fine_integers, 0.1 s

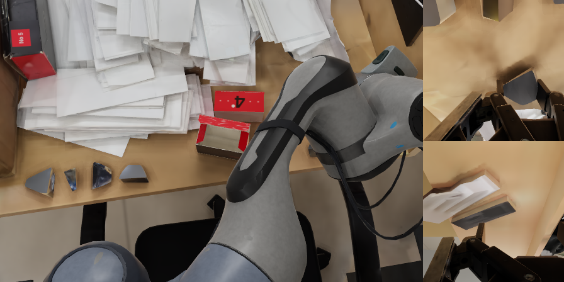R 353 -506 403, 51 -1 -86, -1 100 -2, 87. L 365 -244 21, 53 13 -84, -1 99 15, 43. Camera 6 -11 861, 32 0 -95, -13 -99 -5
35332,-50647,40302,-221,26090,-160,8737,36456,-24388,2103,467,25764,2008,4282

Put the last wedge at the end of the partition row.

35331,-50646,40307,-221,26090,-159,8800,35905,-24246,3454,496,25762,2118,191
